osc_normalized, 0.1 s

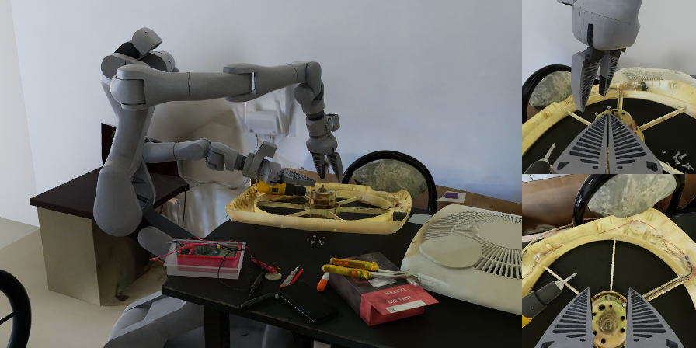R 584 154 150, 24 22 -94, 83 -55 8, 62. L 518 119 137, 97 0 -26, 0 -100 0, 0. Camera 549 -1764 855, -10 93 -34, 99 11 0

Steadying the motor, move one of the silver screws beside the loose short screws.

[0.010, 0.010, 0.022, 0.004, -0.010, 0.001, -0.02, 0.000, 0.000, 0.000, 0.000, 0.000, 0.000, 1.00]
